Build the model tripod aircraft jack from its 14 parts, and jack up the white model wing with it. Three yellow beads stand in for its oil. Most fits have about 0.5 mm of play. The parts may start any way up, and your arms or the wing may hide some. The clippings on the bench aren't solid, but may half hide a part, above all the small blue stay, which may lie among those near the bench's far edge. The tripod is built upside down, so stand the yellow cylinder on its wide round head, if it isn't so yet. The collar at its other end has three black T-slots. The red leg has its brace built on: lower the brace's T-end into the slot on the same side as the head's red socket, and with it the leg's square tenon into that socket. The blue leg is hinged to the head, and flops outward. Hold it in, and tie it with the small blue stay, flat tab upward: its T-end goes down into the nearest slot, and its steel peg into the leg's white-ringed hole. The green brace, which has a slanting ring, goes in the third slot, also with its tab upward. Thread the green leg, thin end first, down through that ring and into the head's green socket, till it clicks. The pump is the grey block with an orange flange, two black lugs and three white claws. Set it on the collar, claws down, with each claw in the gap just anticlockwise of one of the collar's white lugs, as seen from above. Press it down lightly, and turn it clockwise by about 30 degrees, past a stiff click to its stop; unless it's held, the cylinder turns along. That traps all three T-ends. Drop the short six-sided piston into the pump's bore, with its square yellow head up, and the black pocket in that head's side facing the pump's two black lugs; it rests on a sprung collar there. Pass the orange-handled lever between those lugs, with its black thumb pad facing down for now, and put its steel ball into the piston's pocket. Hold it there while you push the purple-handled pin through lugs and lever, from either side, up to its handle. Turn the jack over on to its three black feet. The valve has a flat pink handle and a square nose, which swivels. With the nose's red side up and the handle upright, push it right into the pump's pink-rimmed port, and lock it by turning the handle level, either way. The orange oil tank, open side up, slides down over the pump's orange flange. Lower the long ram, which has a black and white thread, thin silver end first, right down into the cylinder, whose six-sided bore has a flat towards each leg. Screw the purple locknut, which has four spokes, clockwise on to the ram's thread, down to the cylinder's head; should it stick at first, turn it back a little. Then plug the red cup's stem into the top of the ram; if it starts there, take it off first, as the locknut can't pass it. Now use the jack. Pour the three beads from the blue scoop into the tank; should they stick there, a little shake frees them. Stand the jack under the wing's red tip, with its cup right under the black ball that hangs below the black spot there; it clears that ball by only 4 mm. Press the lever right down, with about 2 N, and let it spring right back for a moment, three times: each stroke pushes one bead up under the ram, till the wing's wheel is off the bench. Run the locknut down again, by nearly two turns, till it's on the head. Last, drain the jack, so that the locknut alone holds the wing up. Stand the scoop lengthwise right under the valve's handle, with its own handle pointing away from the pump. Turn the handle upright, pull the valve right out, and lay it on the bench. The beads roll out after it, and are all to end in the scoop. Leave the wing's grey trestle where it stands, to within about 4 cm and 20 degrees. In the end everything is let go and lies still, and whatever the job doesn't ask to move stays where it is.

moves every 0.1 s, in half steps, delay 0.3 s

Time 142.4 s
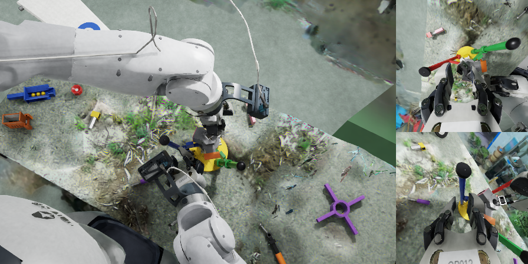C569 R490710317476546586581461544025e543677194 L516700330529596499492501400040e426610322

R502492489 L498490497
R501494492 L497490500
R499496496 L499494498
hold
hold
